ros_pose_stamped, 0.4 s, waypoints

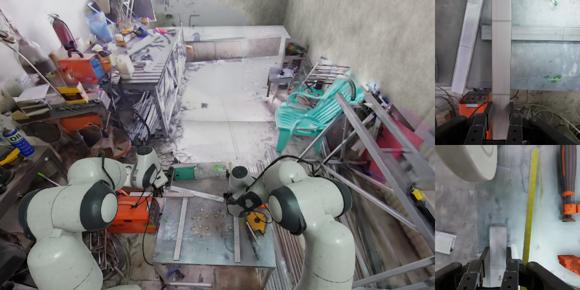R 552 -111 19, 17 -1 -99, 0 -100 1, 26. L 553 299 90, 0 0 -100, -100 0 0, 26. Camera -75 -44 1107, 70 3 -71, 2 -100 -2
right_pose: {position: {x: 0.5524, y: -0.1110, z: 0.0192}, orientation: {x: 0.996, y: 0.000, z: 0.084, w: 0.004}}
right_gripper: {position: 0.0259}
left_pose: {position: {x: 0.5529, y: 0.2994, z: 0.0903}, orientation: {x: 0.708, y: -0.706, z: -0.002, w: 0.001}}
left_gripper: {position: 0.0260}

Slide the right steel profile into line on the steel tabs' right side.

right_pose: {position: {x: 0.5503, y: -0.1119, z: 0.0181}, orientation: {x: 0.997, y: 0.002, z: 0.083, w: 0.003}}
right_gripper: {position: 0.0044}
left_pose: {position: {x: 0.5507, y: 0.2991, z: 0.0902}, orientation: {x: 0.708, y: -0.706, z: -0.002, w: 0.001}}
left_gripper: {position: 0.0002}
